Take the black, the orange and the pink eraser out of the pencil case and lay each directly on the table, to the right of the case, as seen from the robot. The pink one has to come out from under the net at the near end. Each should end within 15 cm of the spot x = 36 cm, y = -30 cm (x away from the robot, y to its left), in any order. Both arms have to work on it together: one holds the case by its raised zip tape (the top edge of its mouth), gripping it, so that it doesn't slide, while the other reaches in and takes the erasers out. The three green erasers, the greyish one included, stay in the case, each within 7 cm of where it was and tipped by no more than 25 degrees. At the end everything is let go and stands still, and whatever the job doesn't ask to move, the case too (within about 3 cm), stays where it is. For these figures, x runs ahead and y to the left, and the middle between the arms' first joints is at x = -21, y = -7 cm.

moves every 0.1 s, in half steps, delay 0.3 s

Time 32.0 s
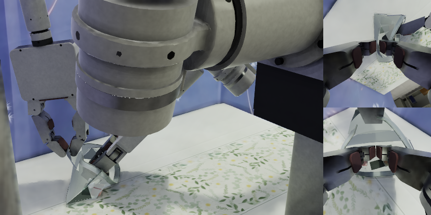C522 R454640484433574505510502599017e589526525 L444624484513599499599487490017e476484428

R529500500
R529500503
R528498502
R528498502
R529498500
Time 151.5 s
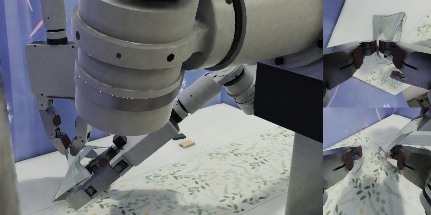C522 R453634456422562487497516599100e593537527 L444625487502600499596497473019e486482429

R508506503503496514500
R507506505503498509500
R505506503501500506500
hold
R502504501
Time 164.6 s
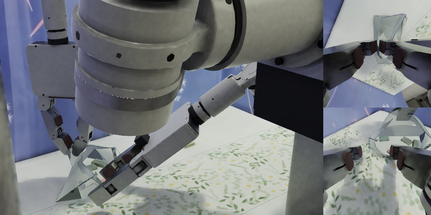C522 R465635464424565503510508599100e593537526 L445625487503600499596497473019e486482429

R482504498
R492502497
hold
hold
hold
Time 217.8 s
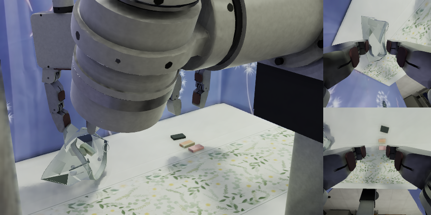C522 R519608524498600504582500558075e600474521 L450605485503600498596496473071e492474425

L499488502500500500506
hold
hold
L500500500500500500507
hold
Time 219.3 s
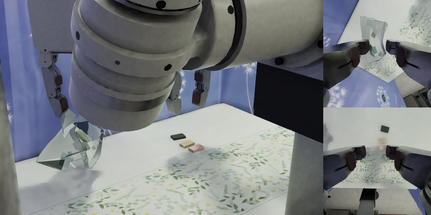C522 R519608524498600504582500558075e600473519 L449597485503600498596497474070e492471424

L500500500500500500505
L500500500500500500505
hold
hold
L500500500500500500508
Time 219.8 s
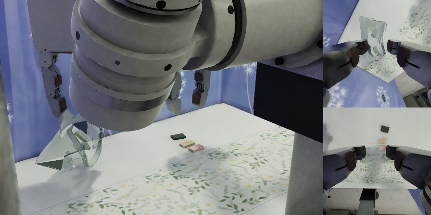C522 R519608524498600504582500558075e600473519 L449597485503600498596497474072e492471424

hold
hold
L500500500500500500507
hold
hold
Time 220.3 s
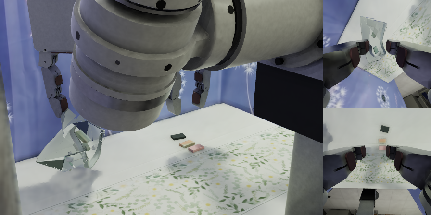C522 R519608524498600504582500558075e600473519 L449597485503600498596497474070e492471424

hold
L500500500500500500505
hold
hold
L500500500500500500508
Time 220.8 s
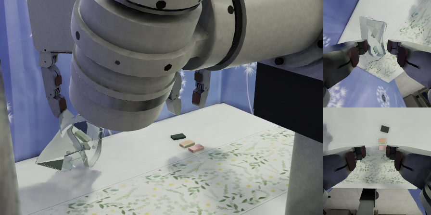C522 R519608524498600504582500558075e600473519 L449597485503600498596497474072e492471424

hold
hold
L500500500500500500508
hold
hold
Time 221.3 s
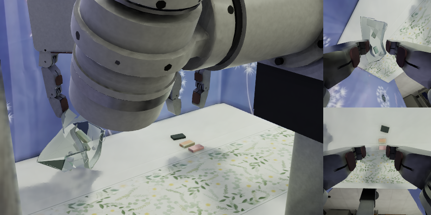C522 R519608524498600504582500558075e600473519 L449597485503600498596497474070e492471424

L500500500500500500507
hold
hold
L500500500500500500505
hold
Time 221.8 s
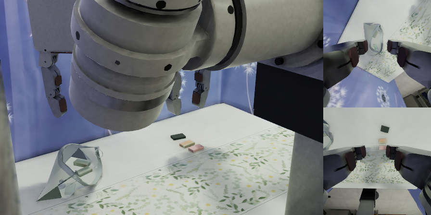C522 R519608524498600504582500558075e600473519 L449597485503600498596497474071e492471424

hold
L500500500500500500505
L500500500500500500505
hold
hold
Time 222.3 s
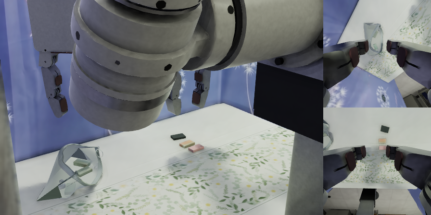C522 R519608524498600504582500558075e600473519 L449597485503600498596497474073e492471424

L500500500500500500507
hold
hold
L500500500500500500508
hold
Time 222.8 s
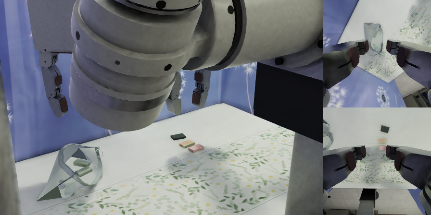C522 R519608524498600504582500558075e600473519 L449597485503600498596497474068e492471424

hold
L500500500500500500508
hold
hold
L500500500500500500507
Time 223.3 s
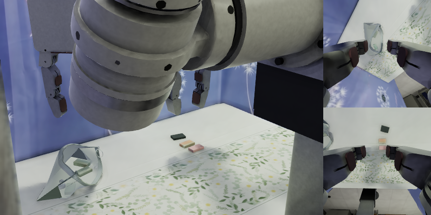C522 R519608524498600504582500558075e600473519 L449597485503600498596497474074e492471424

hold
hold
hold
L498500499500500500505
hold
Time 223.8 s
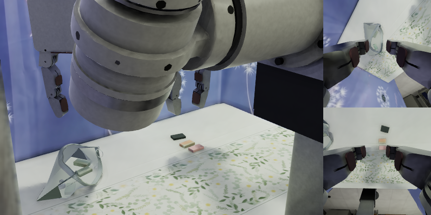C522 R519608524498600504582500558075e600473519 L449597485503600498596497474069e492471424

hold
L500500500500500500508
hold
hold
L500500500500500500508
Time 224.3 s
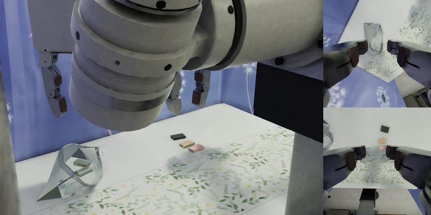C522 R519608524498600504582500558075e600473519 L449597485503600498596497474073e492471424

hold
hold
L500500500500500500506
hold
hold
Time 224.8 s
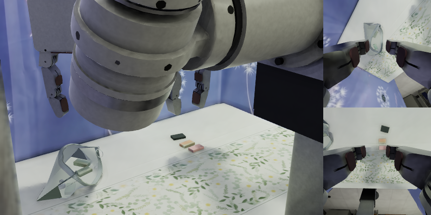C522 R519608524498600504582500558075e600473519 L449597485503600498596497474069e492471424

hold
L500500500500500500506
hold
hold
L500500500500500500508
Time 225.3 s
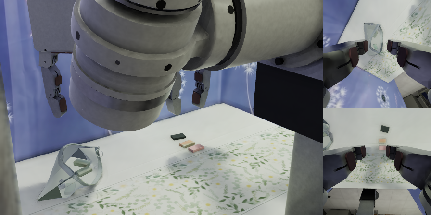C522 R519608524498600504582500558075e600473519 L449597485503600498596497474072e492471424

hold
hold
L500500500500500500506
hold
hold
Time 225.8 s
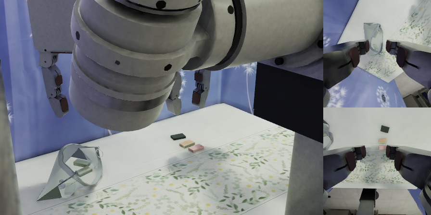C522 R519608524498600504582500558075e600473519 L449597485503600498596497474069e492471424

hold
L500500500500500500506
hold
hold
L500500500500500500507
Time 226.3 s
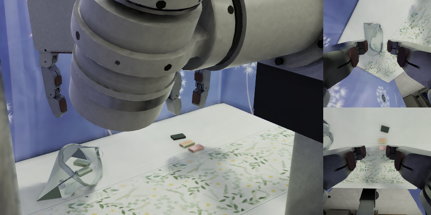C522 R519608524498600504582500558075e600473519 L449597485503600498596497474072e492471424

hold
hold
L500500500500500500508
hold
hold
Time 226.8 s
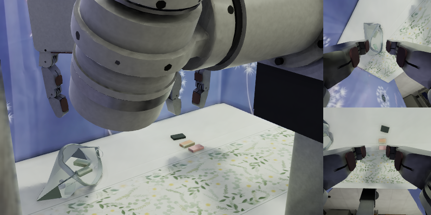C522 R519608524498600504582500558075e600473519 L450597485503600498596497474070e492471424

L500500500500500500508
hold
hold
L500500500500500500507
hold
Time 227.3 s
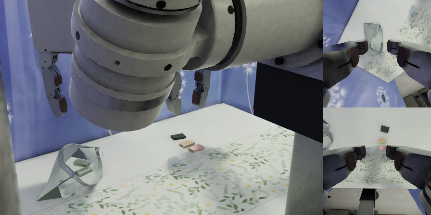C522 R519608524498600504582500558075e600473519 L450597485503600498596497474070e492471424

hold
hold
L500500500500500500505
hold
hold
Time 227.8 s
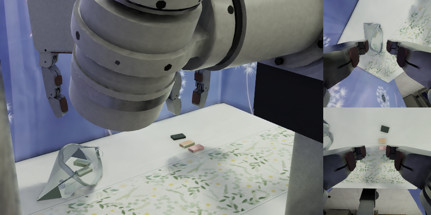C522 R519608524498600504582500558075e600473519 L450597485503600498596497474072e492471424

L500500500500500500507
hold
hold
L500500500500500500508
hold
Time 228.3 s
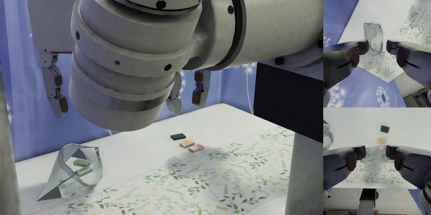C522 R519608524498600504582500558075e600473519 L450597485503600498596497474068e492471424

hold
L500500500500500500507
hold
hold
L500500500500500500506
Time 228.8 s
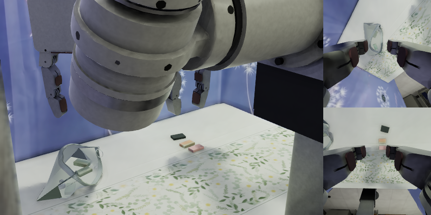C522 R519608524498600504582500558075e600473519 L450597485503600498596497474074e492471424

L500500500500500500505
hold
L500500500500500500505
L500500500500500500505
hold
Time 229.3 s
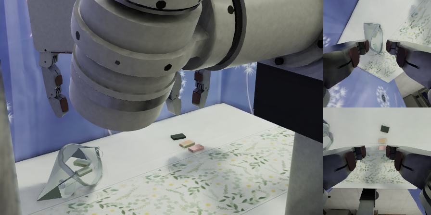C522 R519608524498600504582500558075e600473519 L450597485503600498596496474069e492471424

hold
L500500500500500500506
hold
hold
L500500500500500500508
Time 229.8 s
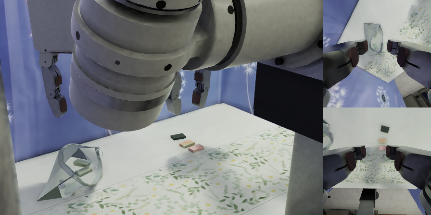C522 R519608524498600504582500558075e600473519 L450597485503600498596496474072e492471424

hold
hold
L500500500500500500509
hold
hold
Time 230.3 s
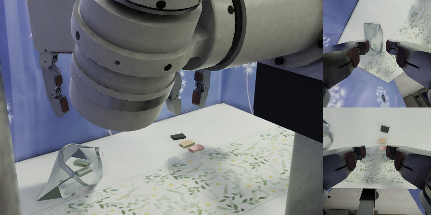C522 R519608524498600504582500558075e600473519 L450597485503600498596496474070e492471424

L499500502500500500508
hold
hold
L500500500500500500506
hold
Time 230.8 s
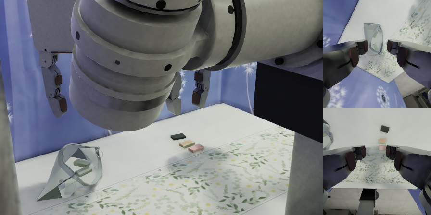C522 R519608524498600504582500558075e600473519 L450597485503600498596497473071e492471424

hold
hold
L500500500500500500506
hold
hold
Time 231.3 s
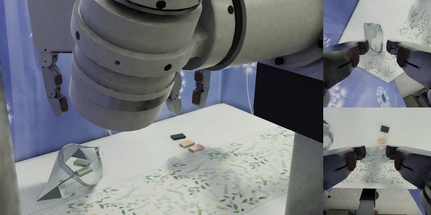C522 R519608524498600504582500558075e600473519 L450597485503600499596497473072e492471424

L500500500500500500508
hold
hold
L500500500500500500508
hold
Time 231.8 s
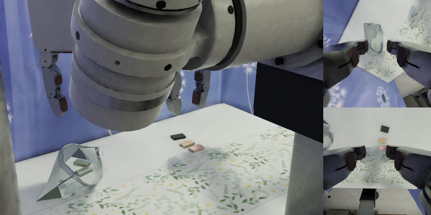C522 R519608524498600504582500558075e600473519 L449597485503600499596497473069e492471424

hold
L500500500500500500505
hold
hold
hold
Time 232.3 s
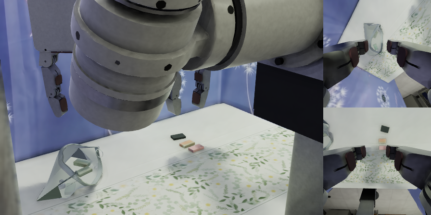C522 R519608524498600504582500558075e600473519 L450597485503600499596497473073e492471424

L500500500500500500507
hold
hold
L500500500500500500509
hold
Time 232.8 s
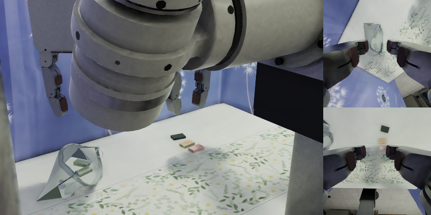C522 R519608524498600504582500558075e600473519 L450597485503600499596497473068e492471424

hold
L500500500500500500507
hold
hold
L500500500500500500507
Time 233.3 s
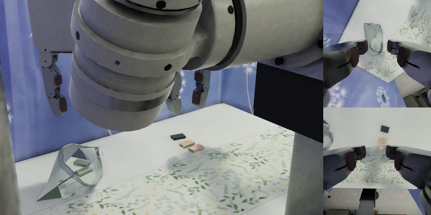C522 R519608524498600504582500558075e600473519 L450597485503600499596497473074e492471424

hold
hold
L500500500500500500506
hold
hold
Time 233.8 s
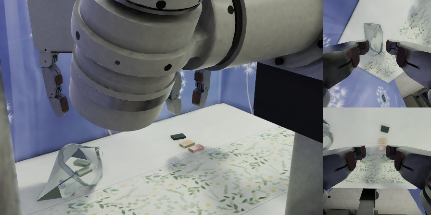C522 R519608524498600504582500558075e600473519 L450597485503600499596497473069e492471424

hold
L500500500500500500507
hold
hold
L500500500500500500508
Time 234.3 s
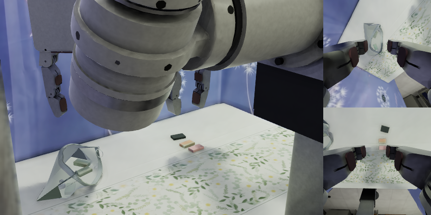C522 R519608524498600504582500558075e600473519 L450597485503600499596497473073e492471424

hold
hold
L500500500500500500506
hold
hold
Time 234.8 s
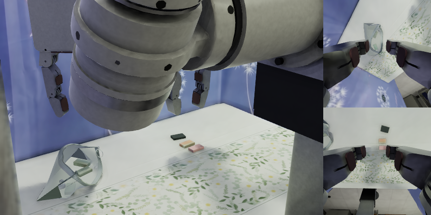C522 R519608524498600504582500558075e600473519 L450597485503600499596497473070e492471424

hold
L500500500500500500506
hold
hold
L500500500500500500506
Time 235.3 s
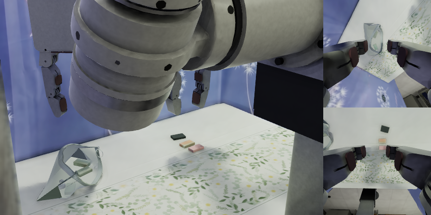C522 R519608524498600504582500558075e600473519 L450597485503600499596497473072e492471424

hold
hold
L500500500500500500508
L498508499
L494514498
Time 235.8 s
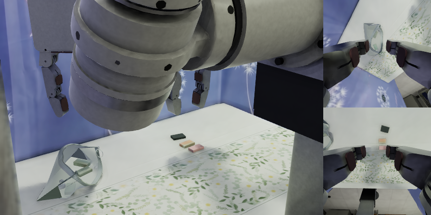C522 R519608524498600504582500558075e600473519 L450597485503600499596497473071e492471424

L486528500500496500512
L479544498500494500500
L476554496500494500506
L475558495500494500511
L479560495500494500500
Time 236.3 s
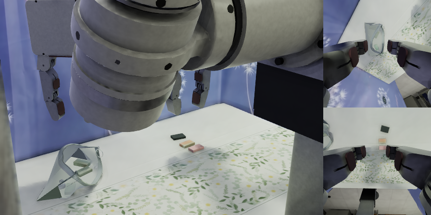C522 R519608524498600504582500558075e600473519 L447601486503600499597497475073e491472425

L483560496500496500508
L491562496501498503507
L495564497
L498556496501500503508
L499550497
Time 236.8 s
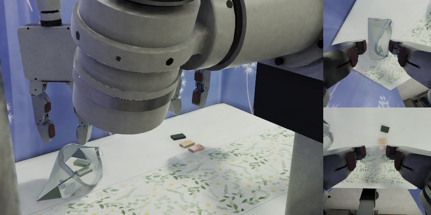C522 R519608524498600504582500558075e600473519 L441616485502600500598498480080e487478427

L502534497
L501522498499500502507
L504512498
L508504498
L516500499499498497494
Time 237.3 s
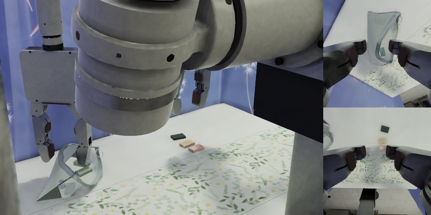C522 R519608524498600504582500558075e600473519 L441628485500600500598500480084e487483430

L521500497499498497491
L521502497499498497500
L522500496501496496500
L521500497
L521500497499496497495
